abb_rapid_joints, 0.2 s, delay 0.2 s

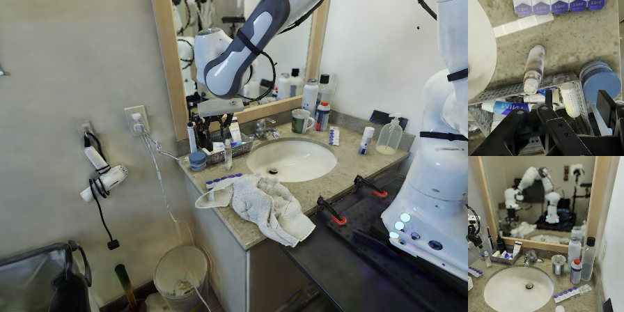R joints 45 22 -18 -117 -5 146 48, 574 266 158, 19 -8 -98, 29 96 -2, 50. Camera -103 602 523, 73 -45 -52, -54 -84 -3
MoveAbsJ [44.6,21.7,-18.2,-117.1,-5.5,146.2,48.0], vmax, fine, tool0;
g_MoveTo 50.1;

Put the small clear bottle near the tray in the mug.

MoveAbsJ [44.5,15.1,-19.8,-125.3,-8.3,150.3,46.6], vmax, fine, tool0;
g_MoveTo 49.8;
